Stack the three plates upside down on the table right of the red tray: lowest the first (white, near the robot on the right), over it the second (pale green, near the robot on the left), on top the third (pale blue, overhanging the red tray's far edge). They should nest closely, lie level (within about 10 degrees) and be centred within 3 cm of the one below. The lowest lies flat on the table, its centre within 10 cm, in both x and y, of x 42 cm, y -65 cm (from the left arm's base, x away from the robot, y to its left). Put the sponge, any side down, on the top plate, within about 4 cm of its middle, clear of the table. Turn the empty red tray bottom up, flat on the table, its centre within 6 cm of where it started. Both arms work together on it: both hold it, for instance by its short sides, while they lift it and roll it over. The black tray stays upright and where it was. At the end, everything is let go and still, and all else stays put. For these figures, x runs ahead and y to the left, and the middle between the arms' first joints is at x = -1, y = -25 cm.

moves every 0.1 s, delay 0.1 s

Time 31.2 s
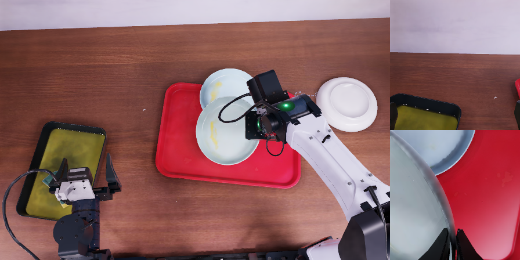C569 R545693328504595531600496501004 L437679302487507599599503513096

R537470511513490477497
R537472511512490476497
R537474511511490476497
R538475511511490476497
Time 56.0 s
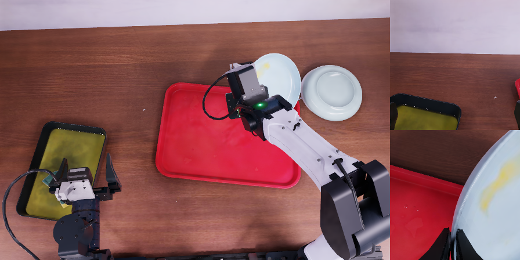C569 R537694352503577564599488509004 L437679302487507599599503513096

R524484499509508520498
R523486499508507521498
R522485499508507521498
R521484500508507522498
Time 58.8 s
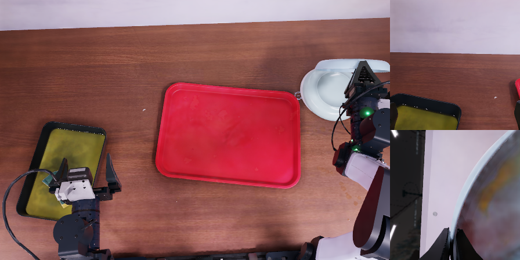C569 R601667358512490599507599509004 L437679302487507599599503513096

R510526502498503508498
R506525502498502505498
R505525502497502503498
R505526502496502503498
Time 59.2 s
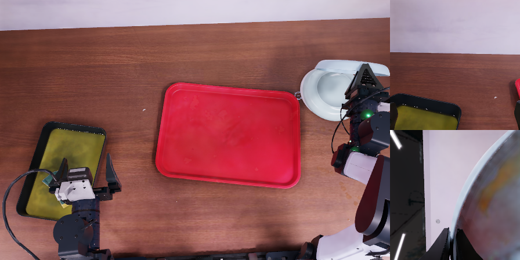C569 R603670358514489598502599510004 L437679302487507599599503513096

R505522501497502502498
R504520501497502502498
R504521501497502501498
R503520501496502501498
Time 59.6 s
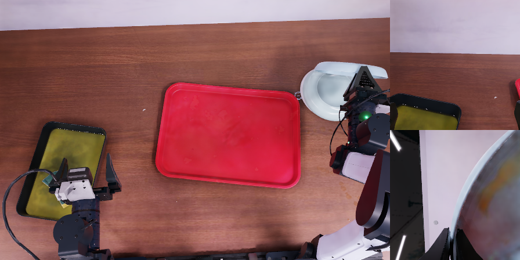C569 R603672358515489598501599511004 L437679302487507599599503513096

R503519502496501501498
R503516502496501501498
R503516502496501501498
R503516502496501501498
R503516502496501501498
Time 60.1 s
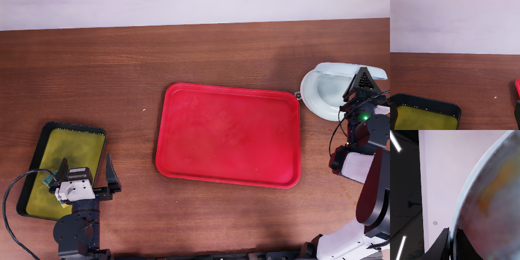C569 R603673358515490598500599510004 L437679302487507599599503513096

R502513501497501500498
R502507501
R501503500
R501502500
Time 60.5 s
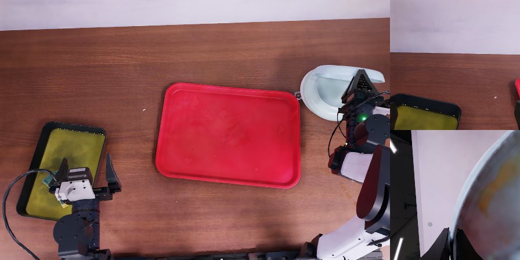C569 R604676358516492598500600508004 L437679302487507599599503513096

R501502500
R501502500
R501502500
R501502500
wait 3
R500490499501500500540
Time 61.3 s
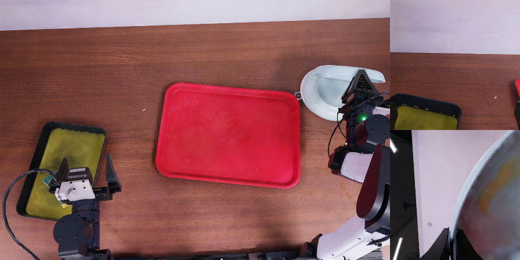C569 R604676358516492598500600508004 L437679302487507599599503513096

R499478497502500499540
R497476492500500500540
R495471486500500499521
R493482479498500499512
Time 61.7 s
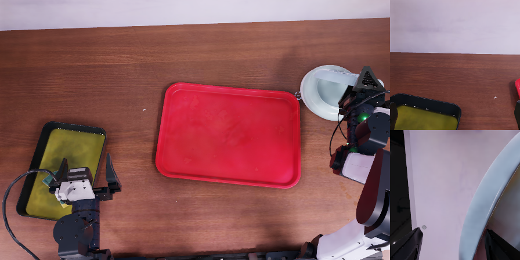C569 R604676356518499598499600501061 L437679302487507599599503513096

R493496475496500500500
R493507475494499501500
R493509476493499501500
R492509479494498501500
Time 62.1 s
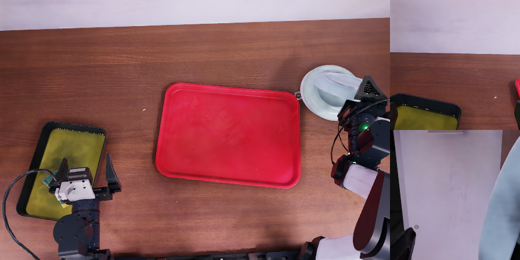C569 R604682348520511597497599490062 L437679302487507599599503513096

R491507481496497500500
R492509484495497500500
R492512486493497501500
R492511490491497501500
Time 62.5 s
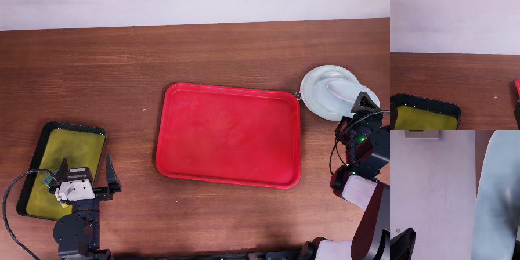C569 R604690342521523595494597478062 L437679302487507599599503513096

R493511493489497501500
R494509496488497502500
R496505500489497501500
R497500505491497501500
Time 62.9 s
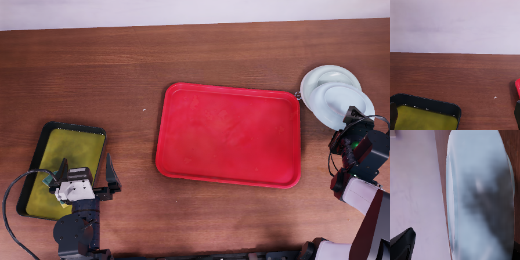C569 R601704336518547587489589455062 L437679302487507599599503513096

R499498508492497501500
R499504508494498500500
R500509508496499500500
R500506508
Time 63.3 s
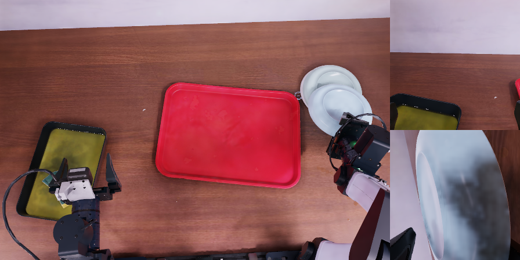C569 R601710335516558580487581443062 L437679302487507599599503513096

R500506510499499500500
R500504512501498499500
R500502513501498499500
R499498508500498500500
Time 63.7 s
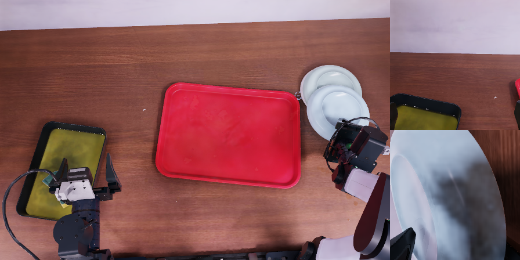C569 R601718334515564576486577438062 L437679302487507599599503513096

R498494506499498500500
R498493505499499500500
R499490504501499500500
R498490501500499500500
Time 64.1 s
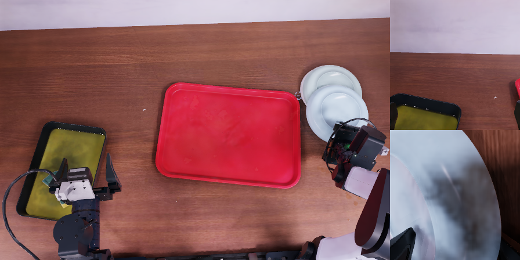C569 R601719333514567573487574434062 L437679302487507599599503513096

R497491498
R497491497500499501500
R496492496
R496491498
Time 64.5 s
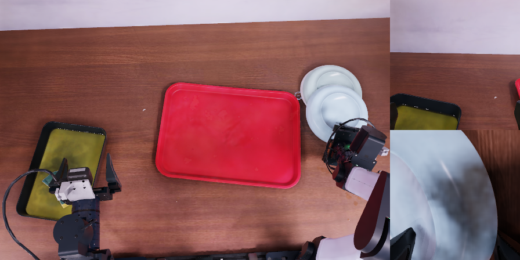C569 R601719331513569571487573432062 L437679302487507599599503513096

R497491500
R497491500
R497491500
R497491500
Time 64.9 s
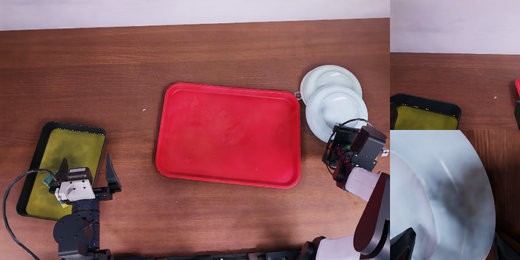C569 R601719331513569571487572432062 L437679302487507599599503513096

R497491500
R497491502
R497494503
R498497502
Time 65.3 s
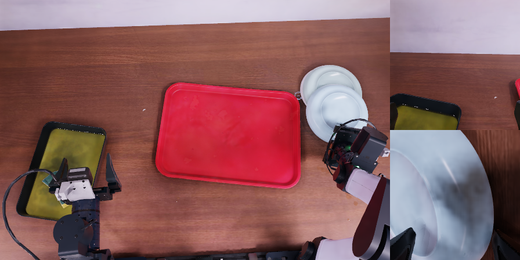C569 R601718331514568572487573433062 L437679302487507599599503513096

R498499501
R498499501
R498499501
hold
R499500498497501501500
R499501494494501501500
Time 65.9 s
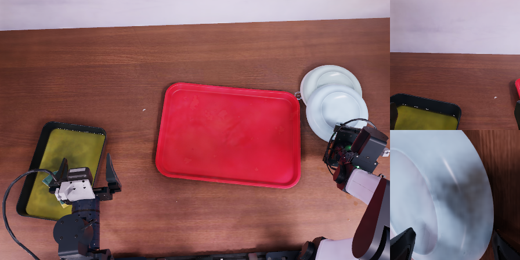C569 R600718330513569571486572432062 L437679302487507599599503513096

R500499495495501501500
R503495499496500499500
R503495500495500499500
R505493502495500498500
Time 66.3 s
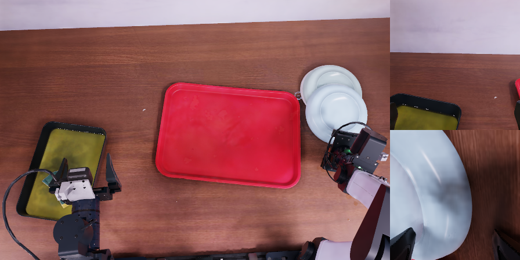C569 R598720326510576565483565426062 L437679302487507599599503513096

R506493505498500497500
R507492507500500496500
R507492507501500496500
R507492508501500496500
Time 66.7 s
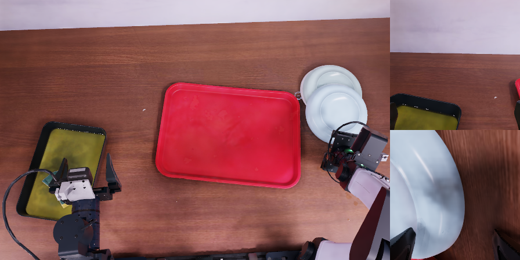C569 R598720325509577563483563425062 L437679302487507599599503513096

R507492508501500496500
R507493508501500496500
R506494506500500496500
R504498503
R502500501
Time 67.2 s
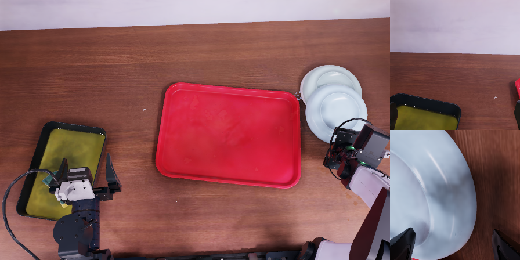C569 R600718327512576563484564425062 L437679302487507599599503513096

hold
hold
R499501500
R499501500
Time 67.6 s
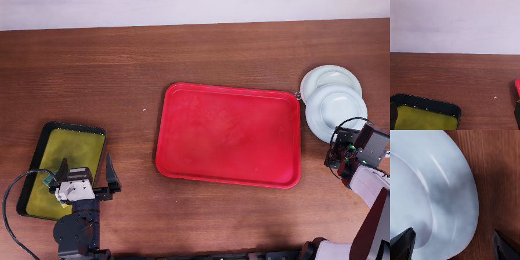C569 R600718327512577563485564425062 L437679302487507599599503513096

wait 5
R502502501503499501500
R504503502506499502500
R509503507508499501500
R511506507507500501500
R507508512504500501500
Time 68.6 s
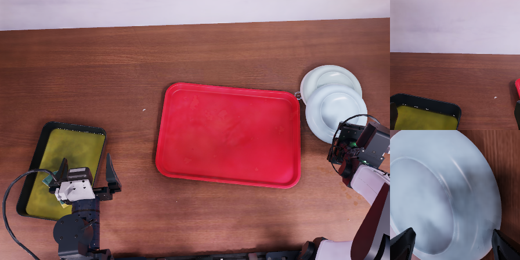C569 R604716332515569571487572432062 L437679302487507599599503513096

R504508517
R504504524
R504499529
R501499529502501502500
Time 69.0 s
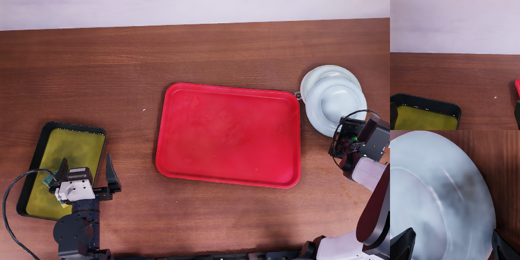C569 R605717339514569571488572432062 L437679302487507599599503513096

R501501525
R502503520501502502500
R502503517500502502500
R502505513499502502500
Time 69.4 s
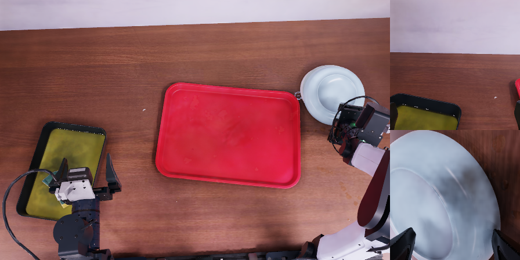C569 R605717347513568572489574433062 L437679302487507599599503513096

R501504513500502502500
R501504508
R500505503
R501496495500501500500
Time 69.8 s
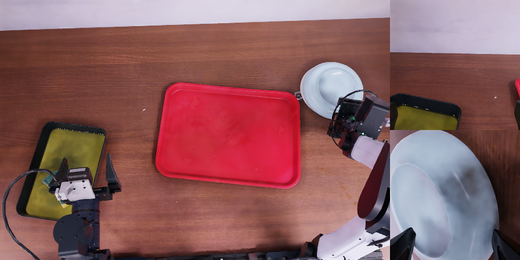C569 R606716350513567573489574434062 L437679302487507599599503513096

R501488489500501498500
R501471485501498492500
R501454483503495485500
R500455483503493484500
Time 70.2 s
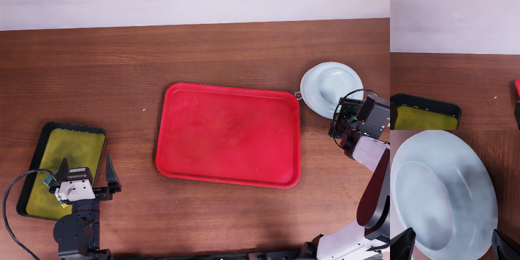C569 R605709348515566573494575434062 L437679302487507599599503513096

R498466483501494486500
R498487485498496492500
R499499488498498495500
R498505490498499498500
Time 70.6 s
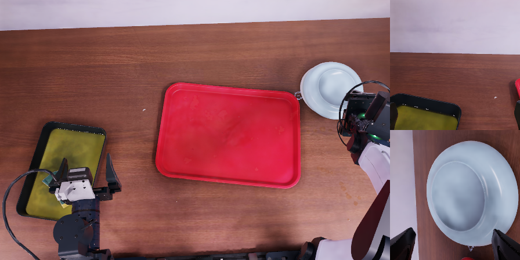C569 R606699347518563576506576436062 L437679302487507599599503513096

R498506491
R498505491
R498505491
R499503493
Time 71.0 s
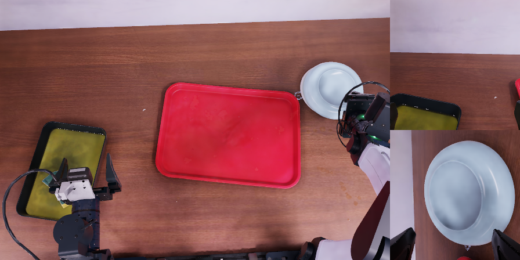C569 R605700345518564575507575435062 L437679302487507599599503513096

R500501496
hold
hold
hold
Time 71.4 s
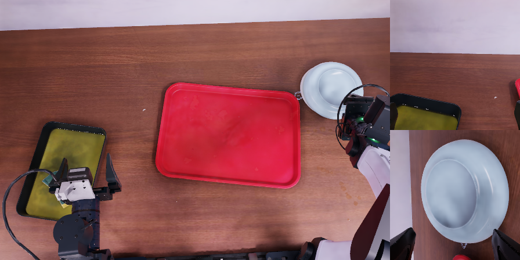C569 R605700344518564575507575435062 L437679302487507599599503513096

hold
R501502514496501501460
R502504529493502503460
R503500533496502502460
R503500540496503503477
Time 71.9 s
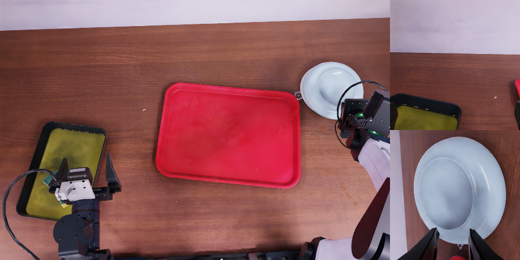C569 R605701349517568571506571430008 L437679302487507599599503513096

R502504541493504504493
R503505550493504505500
R503503537496504503500
R503503537496504503500
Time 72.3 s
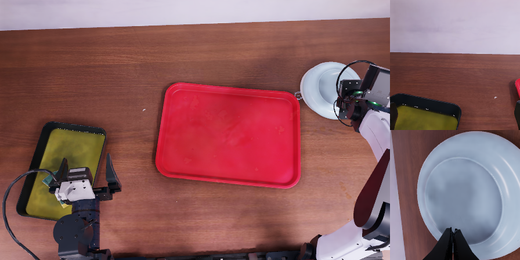C569 R605703360516575564503564424000 L437679302487507599599503513096

R502505540493505504500
R502507551493505505500
R501506538496504504500
R501508537496504504500
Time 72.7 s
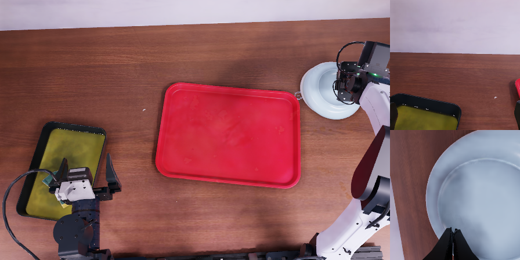C569 R606704371515582555499556417000 L437679302487507599599503513096

R501509540494505504500
R501510547494505504500
R499518535496504503500
R500522523499503502500
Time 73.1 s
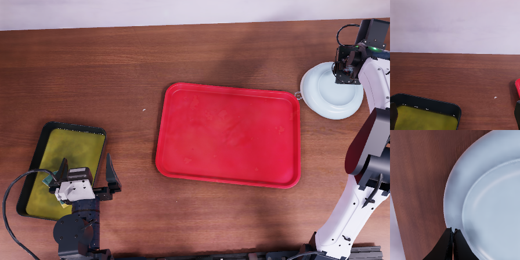C569 R606705382514586550496551414000 L437679302487507599599503513096

R500523511499503502500
R500520509
R500516510
R499516510
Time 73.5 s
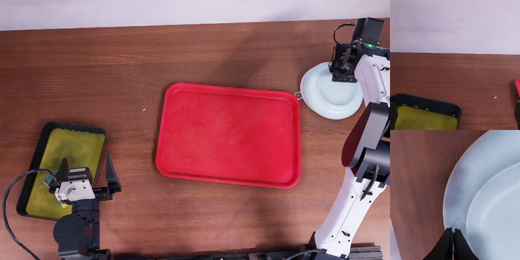C569 R606709383514586549494550413000 L437679302487507599599503513096

R499518510
R498519510
R498518511
R498516512
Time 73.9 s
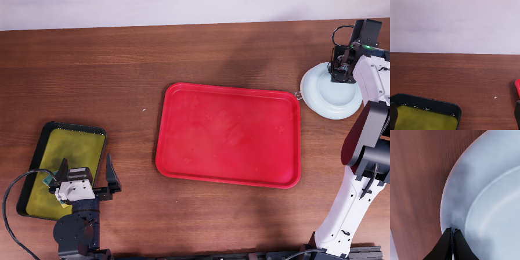C569 R606711383514586548494549413000 L437679302487507599599503513096

R497516511
R497517511
R497516510
R497515509
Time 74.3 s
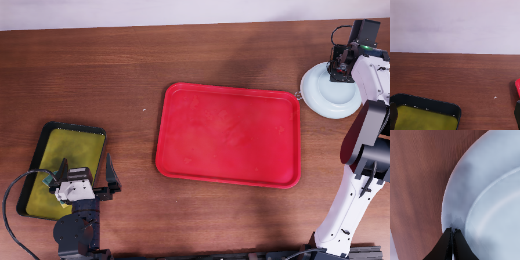C569 R606712384514586549494550414000 L437679302487507599599503513096

R497515508
R498514507
R498508507
R498498504
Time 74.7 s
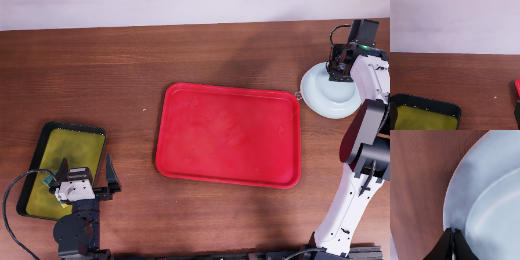C569 R606714386514586549494551414000 L437679302487507599599503513096

R498484502
R499473502
R498469492503500499500
R495471479505499498500
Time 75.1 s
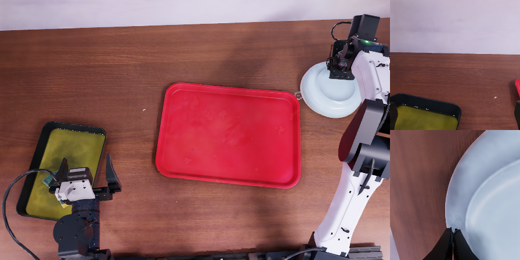C569 R605711385513587547493548413000 L437679302487507599599503513096

R493472464506499497500
R492468460508499496500
R493470459508498496500
R493476456506497496500
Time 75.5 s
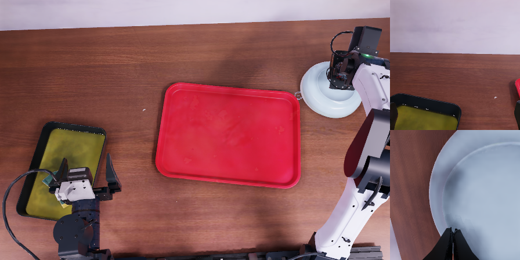C569 R603706373515584552494553416000 L437679302487507599599503513096

R493482455505497495500
R494483455505497495500
R495482455506497495500
R496483458506497495500
